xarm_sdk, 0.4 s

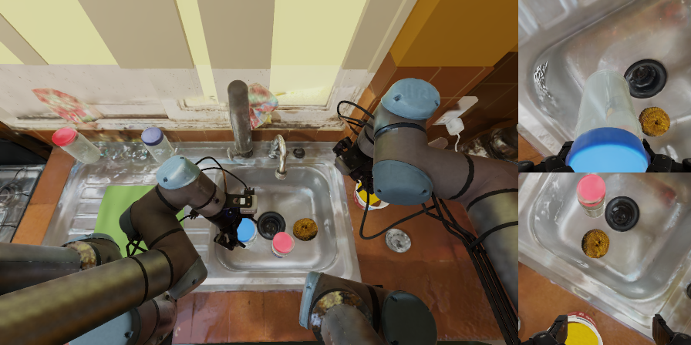R 345 -260 178, 3 -5 -100, 87 50 0, 88. L 211 26 76, -24 -47 -85, 89 -46 0, 71. Camera 75 3 754, 44 -2 -90, -1 -100 1
right.set_servo_cartesian([344.7, -259.7, 178.5, 179.9, 3.2, 120.1])
right.set_gripper_position(850)
left.set_servo_cartesian([210.8, 25.9, 76.5, -179.8, 31.7, 62.8])
left.set_gripper_position(688)

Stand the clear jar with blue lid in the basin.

right.set_servo_cartesian([344.6, -259.7, 178.4, 179.9, 3.2, 120.1])
left.set_servo_cartesian([202.1, 1.2, -16.3, -179.7, 31.8, 60.6])
left.set_gripper_position(301)
